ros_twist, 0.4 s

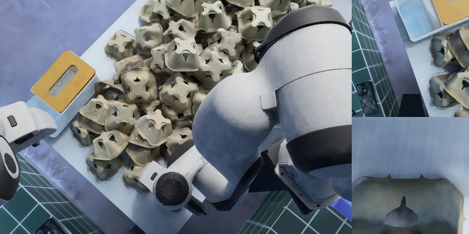R 102 70 36, 0 -1 -100, 91 42 -1, 61. L 330 313 320, -1 1 -100, 1 -100 -1, 62. Camera 85 73 1010, 20 -12 -97, -49 -87 0

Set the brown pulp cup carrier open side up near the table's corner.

right_twist: {linear: {x: 0.033, y: -0.022, z: 0.185}, angular: {x: 0.12, y: 0.03, z: -0.02}}
right_gripper: {position: 0.057}
left_twist: {linear: {x: 0.010, y: -0.100, z: 0.026}, angular: {x: -0.47, y: -0.01, z: 0.00}}
left_gripper: {position: 0.040}
